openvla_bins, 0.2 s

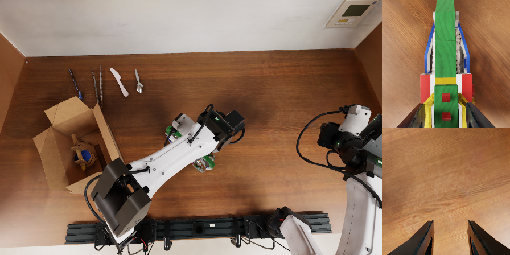R 424 2 631, 20 -37 91, 96 28 -10, 30. L -5 51 693, -33 10 94, 65 -70 30, 35. Camera 793, 0 -36 -93

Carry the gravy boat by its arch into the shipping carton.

128 128 128 128 128 128 82 128 128 128 128 128 128 98
